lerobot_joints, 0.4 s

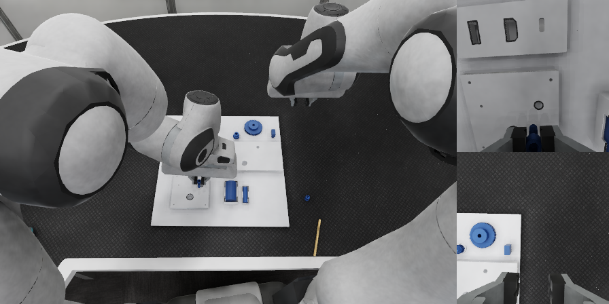R joints -3 8 0 -137 0 145 51, 501 -270 171, 0 0 -100, -15 -99 0, 25. L joints -18 18 -11 -144 6 146 19, 350 42 60, -22 13 -97, -17 -98 -9, 11. Camera -11 13 809, 51 -8 -86, -14 -99 0
{"right_j1.pos": -2.8, "right_j2.pos": 7.8, "right_j3.pos": 0.4, "right_j4.pos": -136.9, "right_j5.pos": -0.1, "right_j6.pos": 144.6, "right_j7.pos": 51.3, "right_grip.pos": 32, "left_j1.pos": -18.3, "left_j2.pos": 17.7, "left_j3.pos": -11.2, "left_j4.pos": -143.7, "left_j5.pos": 6.4, "left_j6.pos": 146.0, "left_j7.pos": 19.0, "left_grip.pos": 14}

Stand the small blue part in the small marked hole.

{"right_j1.pos": -2.8, "right_j2.pos": 7.8, "right_j3.pos": 0.4, "right_j4.pos": -136.9, "right_j5.pos": -0.1, "right_j6.pos": 144.6, "right_j7.pos": 51.3, "right_grip.pos": 34, "left_j1.pos": -18.9, "left_j2.pos": 20.7, "left_j3.pos": -10.4, "left_j4.pos": -142.1, "left_j5.pos": 7.6, "left_j6.pos": 148.6, "left_j7.pos": 17.6, "left_grip.pos": 0}
